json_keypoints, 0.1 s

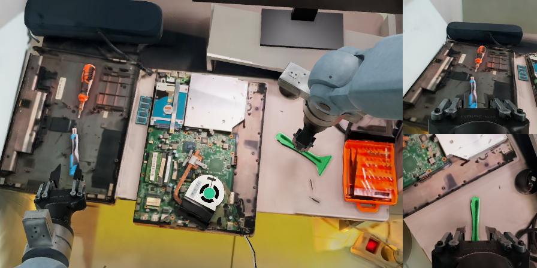R 437 -236 61, 0 0 -100, 80 -59 0, 38. L 397 243 68, 82 3 -57, 4 -100 1, 35. Camera 114 -13 1063, 33 -1 -94, -4 -100 0
{"right": {"points": [436.8, -235.6, 180.6, 413.6, -218.5, 60.6, 459.9, -252.7, 60.6]}, "left": {"points": [299.1, 239.5, 136.2, 398.5, 215.2, 67.8, 396.3, 270.6, 67.4]}}

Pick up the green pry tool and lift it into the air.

{"right": {"points": [437.2, -235.8, 180.6, 413.8, -218.4, 60.6, 460.5, -253.1, 60.6]}, "left": {"points": [297.7, 241.9, 135.6, 397.0, 217.8, 66.8, 394.6, 273.9, 66.5]}}
